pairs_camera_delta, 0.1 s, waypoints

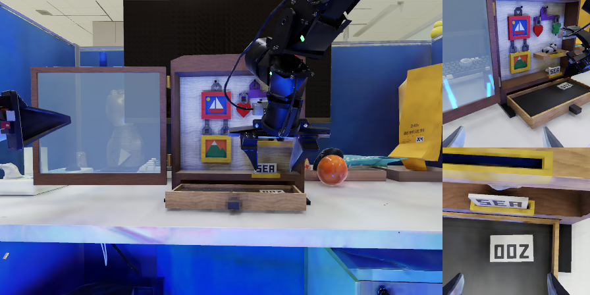R 97 34 523, -1 79 61, 100 1 1, 60. L -223 -35 371, 58 -9 81, 81 1 -59, 55. Camera 124, 0 -100 -3

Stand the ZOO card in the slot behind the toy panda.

R: position x=+1 y=+2 z=+0 rotation rx=-0.2 ry=+0.1 rz=-0.1 grip=-1 | L: position x=+0 y=+0 z=+0 rotation rx=+0.0 ry=-0.1 rz=+0.1 grip=+1
